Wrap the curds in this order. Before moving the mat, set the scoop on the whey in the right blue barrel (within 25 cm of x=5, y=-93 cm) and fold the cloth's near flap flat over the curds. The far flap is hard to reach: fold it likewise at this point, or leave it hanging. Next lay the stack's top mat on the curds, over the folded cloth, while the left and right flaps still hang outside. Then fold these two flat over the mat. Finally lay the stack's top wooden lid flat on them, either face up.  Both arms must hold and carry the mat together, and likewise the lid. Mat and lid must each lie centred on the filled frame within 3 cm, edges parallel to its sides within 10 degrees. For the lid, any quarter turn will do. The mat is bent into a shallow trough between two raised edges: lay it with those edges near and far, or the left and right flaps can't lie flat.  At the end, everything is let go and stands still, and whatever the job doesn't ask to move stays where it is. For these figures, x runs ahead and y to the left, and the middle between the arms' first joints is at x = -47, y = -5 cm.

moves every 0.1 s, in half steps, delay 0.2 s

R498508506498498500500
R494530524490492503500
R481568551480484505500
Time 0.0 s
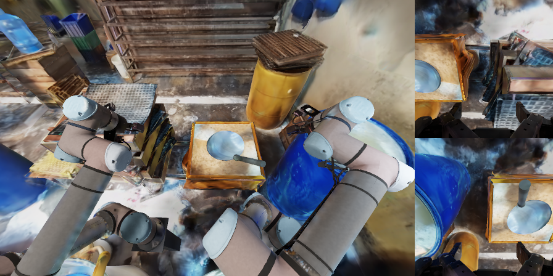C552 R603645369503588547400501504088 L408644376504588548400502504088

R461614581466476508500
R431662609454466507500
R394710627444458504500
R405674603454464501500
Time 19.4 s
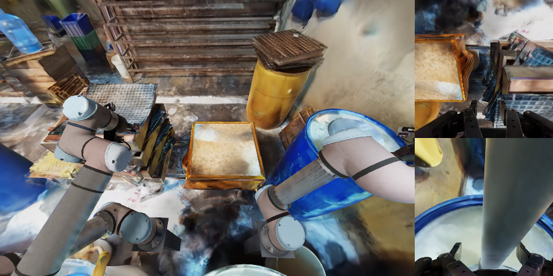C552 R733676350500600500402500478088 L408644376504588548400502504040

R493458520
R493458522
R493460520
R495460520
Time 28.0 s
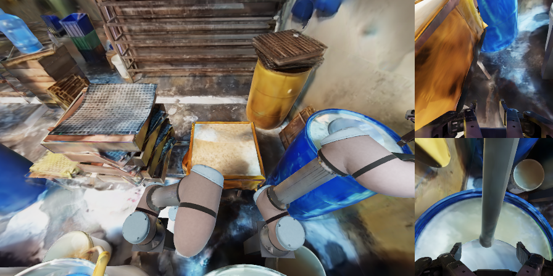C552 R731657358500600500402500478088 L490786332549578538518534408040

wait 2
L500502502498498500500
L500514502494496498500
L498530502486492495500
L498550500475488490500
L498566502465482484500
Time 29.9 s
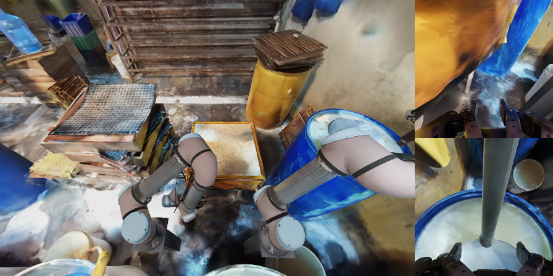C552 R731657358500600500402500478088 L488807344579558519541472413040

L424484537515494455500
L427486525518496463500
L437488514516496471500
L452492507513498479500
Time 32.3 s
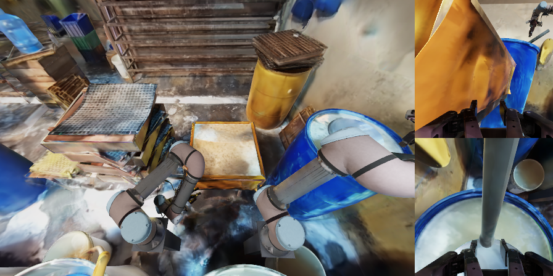C552 R731657358500600500402500478041 L480798358592499540538474411040

L519486513509492485500
L520492507505496492500
L520494505
L520498503
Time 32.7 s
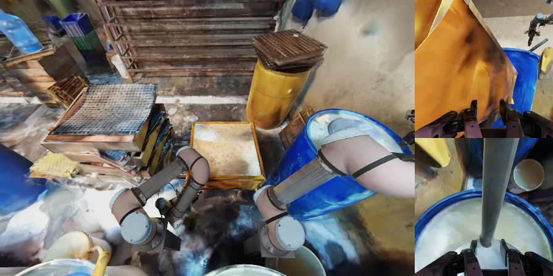C552 R731657358500600500402500478041 L482796360590490543540476411040

L520498501
L518498501
L518500501
L516500501
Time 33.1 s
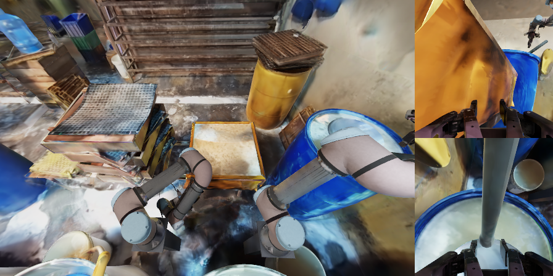C552 R731657358500600500402500478041 L484796360589488543540477411040

L516500501
L514498503
L512498503
L512498503
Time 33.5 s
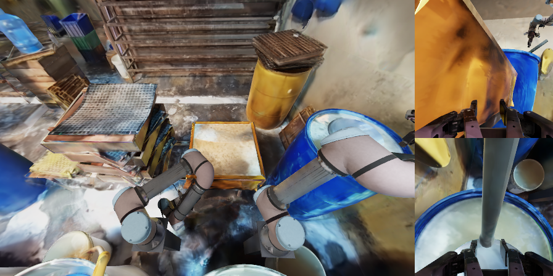C552 R731657358500600500402500478041 L486796360589488543540477411040

L512498503
L510498501
L510498501
L510498501
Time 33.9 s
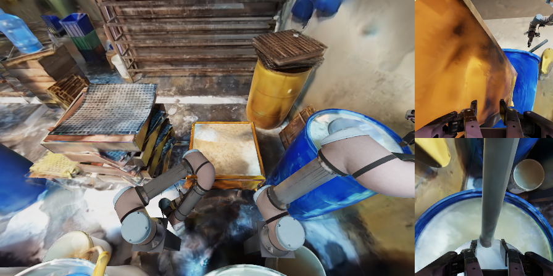C552 R731657358500600500402500478041 L487796360589488543540477411040

L510498501
L510498501
L510498503
L510498503
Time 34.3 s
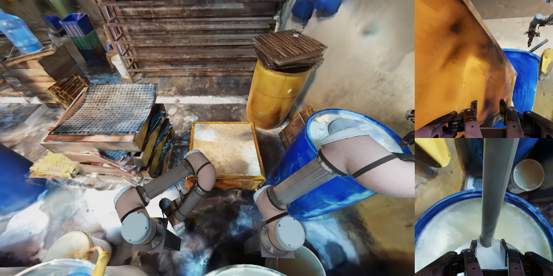C552 R731657358500600500402500478041 L488796360589488543540477411040

L510498503
L508498501
L506498502
L504498502
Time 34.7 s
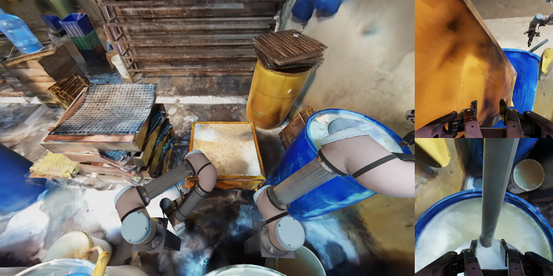C552 R731657358500600500402500478041 L489796360589488543540477411040

L504498502
L502498502
L502498502
hold
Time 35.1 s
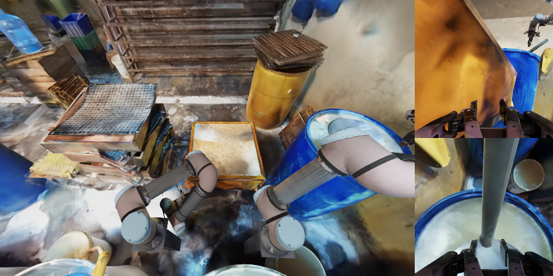C552 R731657358500600500402500478041 L490796360589488543540477411040

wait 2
L495492492492508497500
L491484483486514493500
L486478473479522489500
L488480477481520491500
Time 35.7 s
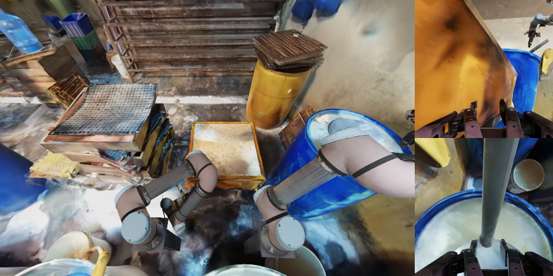C552 R731657358500600500402500478041 L490795360589488543539476411040

L488478473479522489500
L486474473477524489500
L486472469475528490500
L488476475479522491500
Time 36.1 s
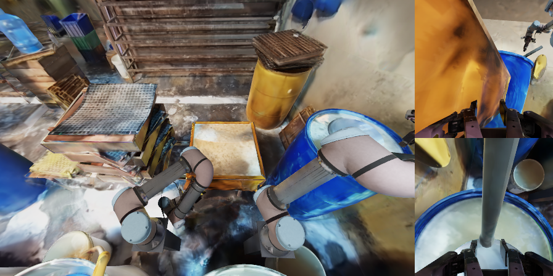C552 R731657358500600500402500478041 L489793357592487537531467411040

L488474475478522493500
L488472473476522494500
L486470471472524494500
L488474477478520495500
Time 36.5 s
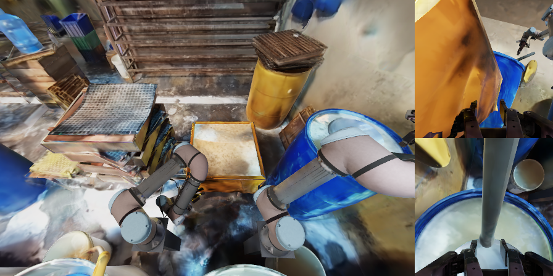C552 R731657358500600500402500478041 L487790354595486529520457412040

L488472477476522496500
L489470479472522498500
L486466477470524500500
L486462477466524502500
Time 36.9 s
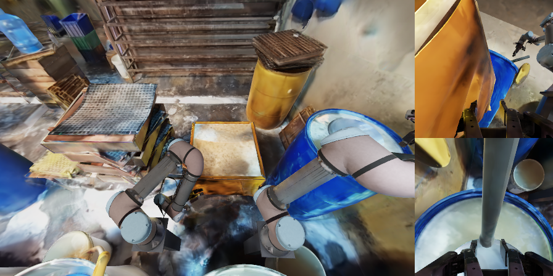C552 R731657358500600500402500478041 L486786351597487521512448415040

L487460479464524504500
L487458479462524504500
L487456481460522507500
L487456483458520507500
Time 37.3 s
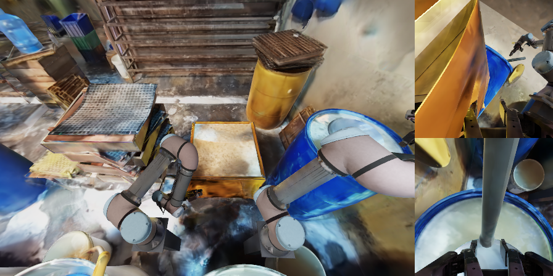C552 R731657358500600500402500478041 L485782349599490513504437422040

L489456485458516507500
L491456487456512509500
L493454488454510509500
L493458490456506509500
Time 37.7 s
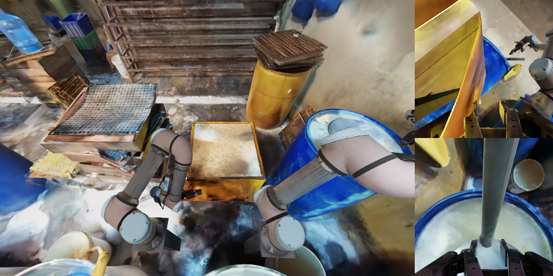C552 R731657358500600500402500478041 L484776347600494507500425434040

L495456492454502509500
L495456492452500509500
L498462494456498509500
L500460496452496509500
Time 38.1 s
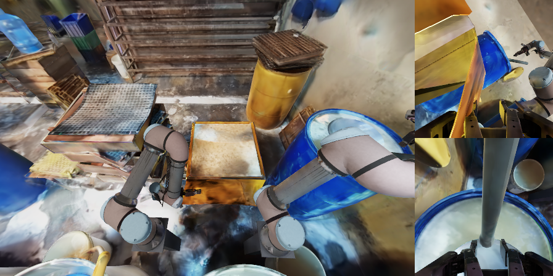C552 R731657358500600500402500478041 L483771346600498505501414449040

L502460496451492511500
L502466498459492511500
L502464498457490511500
L502462500453490513500
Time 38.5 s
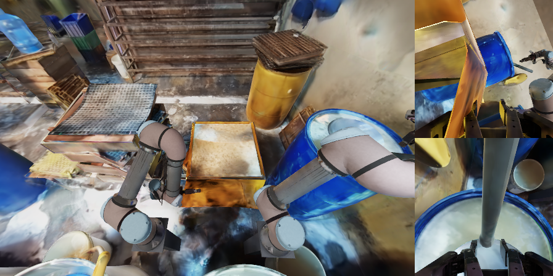C552 R731657358500600500402500478041 L483766346600504506505406467040

L502466500461490511500
L504464502457490511500
L504462502453490511500
L502468502461492511500
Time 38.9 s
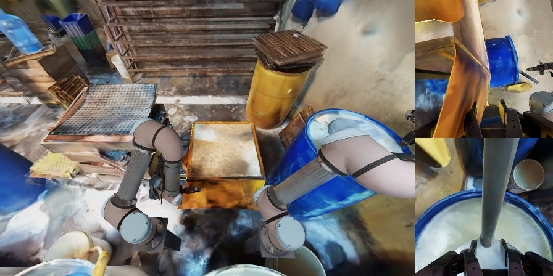C552 R731657358500600500402500478041 L484762346599510509511402485040

L502466502457492511500
L502464504455492511500
L502468502460492509500
L502464504456492509500
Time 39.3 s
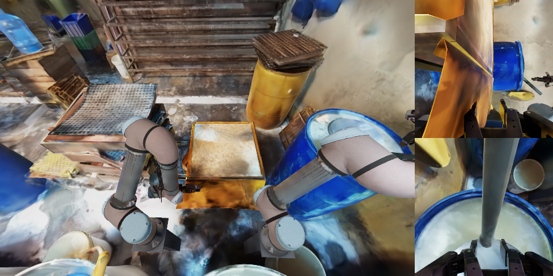C552 R731657358500600500402500478041 L484758346598516510516401503040

L502462506454490507500
L502466506458490507500
L503464508456488507500
L505462510456486507500
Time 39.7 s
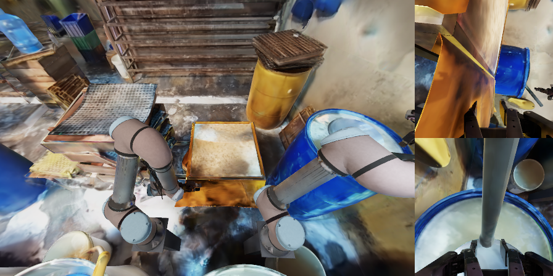C552 R731657358500600500402500478041 L484753347597522510519404522040

L505464510460486507500
L505462512458484505500
L505460514456482505500
L505464514460482505500
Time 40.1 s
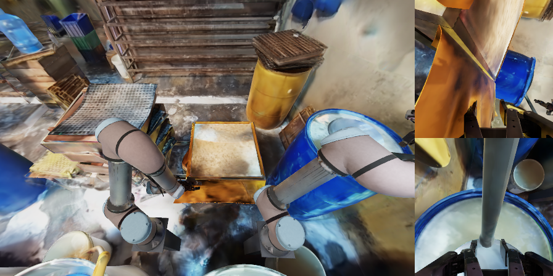C552 R731657358500600500402500478041 L485749348596526511520410539040

L505462516460480505500
L505462518458478505500
L505466516462480504500
L505466518460478505500
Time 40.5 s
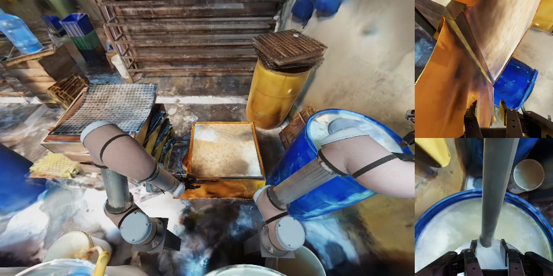C552 R731657358500600500402500478041 L485744349594531514518419556040

L505464520456478505500
L505470520462480502500
L506470524458480503500
L506470526456478503500
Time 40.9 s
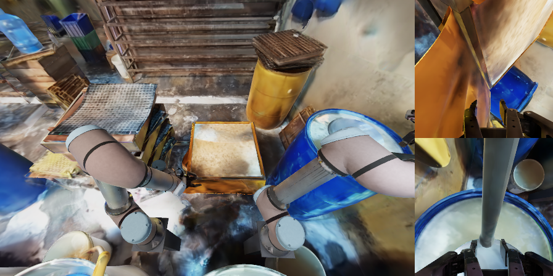C552 R731657358500600500402500478041 L486740351592535517514430570040

L506474524462482502500
L506474526458482503500
L506474530456480503500
L504478528462484502500
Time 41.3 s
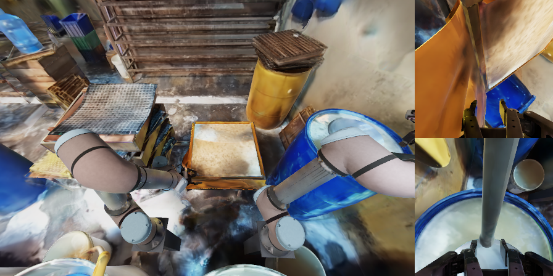C552 R731657358500600500402500478041 L486737354590539518508443582040

L504480532458482503500
L504482536454482503500
L504484530460484503500
L504488534458484503500
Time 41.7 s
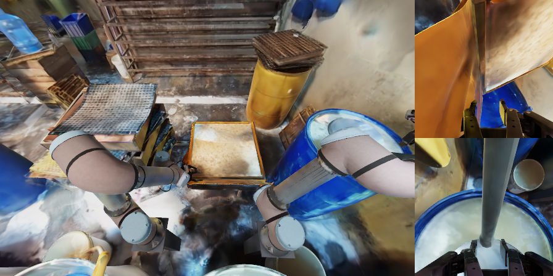C552 R731657358500600500402500478041 L487734358588543518502458591040

L504492536456482503500
L504494534460484503500
L504498538458482501500
L503500540458480499500
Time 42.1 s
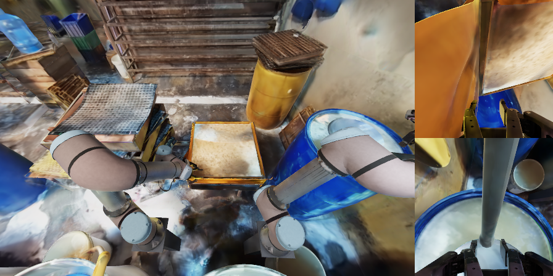C552 R731657358500600500402500478041 L488732362586548516496475597040

L502502538462482499500
L503506540460480499500
L503510542460478497500
L503514542462478497500
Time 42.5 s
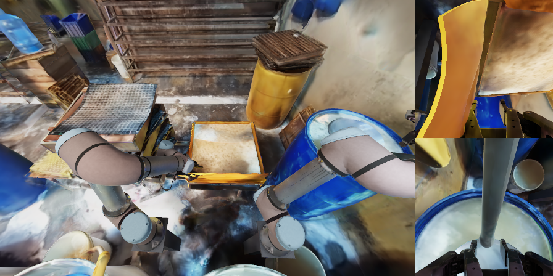C552 R731657358500600500402500478041 L488732366585550514488491599040

L503516542462478495500
L501520542461478493500
L501522542461478493500
L501524542461478491500
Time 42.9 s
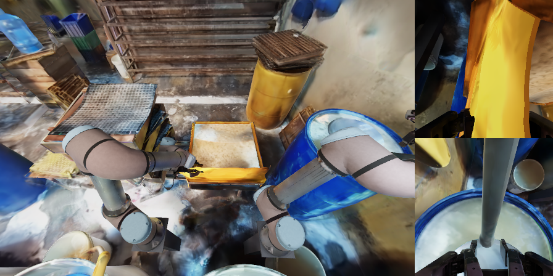C552 R731657358500600500402500478041 L489734371585551514479507598040

L501526542461478491500
L501528542463478488500
L502522532471482492500
L502524532471482490500
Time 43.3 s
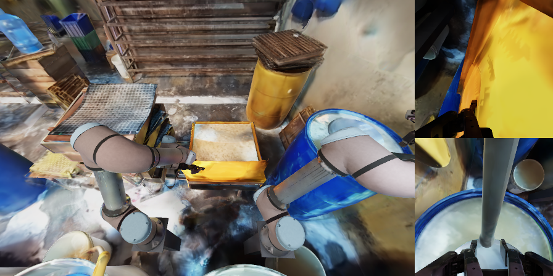C552 R731657358500600500402500478041 L489736376585551514471523593040

L502526530469484490500
L502528534467482490500
L502524526473486492500
L502524528471486492500
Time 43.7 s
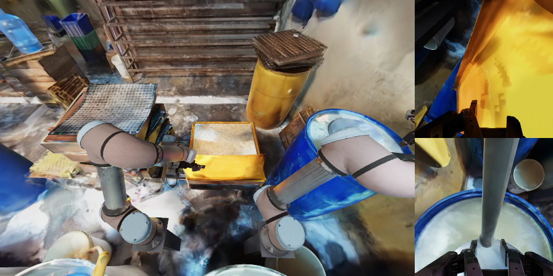C552 R731657358500600500402500478041 L489739380586549514465536587040

L502526528469486490500
L502530532465484490500
L502524526471486492500
L500526526469486492500
